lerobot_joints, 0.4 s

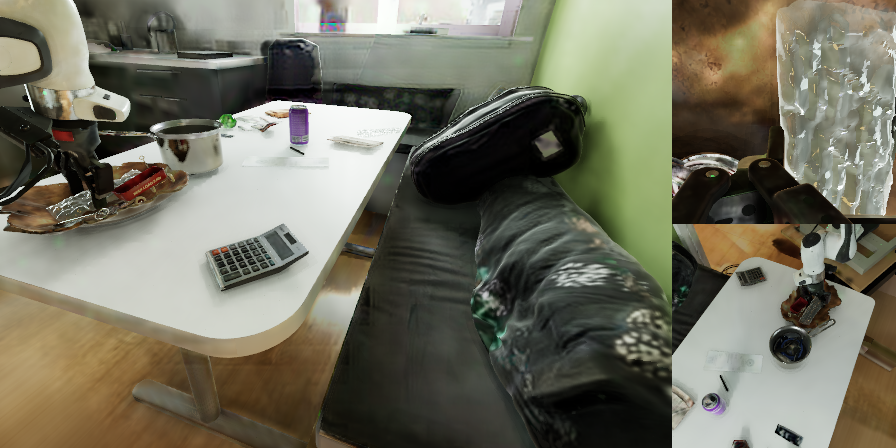R joints -5 24 29 -147 9 171 -3, 386 224 34, -6 21 -98, -25 94 22, 64. Camera 266 -512 321, 66 56 -50, 66 -75 3
{"j1.pos": -5.3, "j2.pos": 23.7, "j3.pos": 29.1, "j4.pos": -147.0, "j5.pos": 9.0, "j6.pos": 171.5, "j7.pos": -2.8, "grip.pos": 73}

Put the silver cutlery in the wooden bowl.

{"j1.pos": -5.1, "j2.pos": 24.3, "j3.pos": 28.9, "j4.pos": -146.5, "j5.pos": 8.9, "j6.pos": 171.4, "j7.pos": -2.8, "grip.pos": 4}
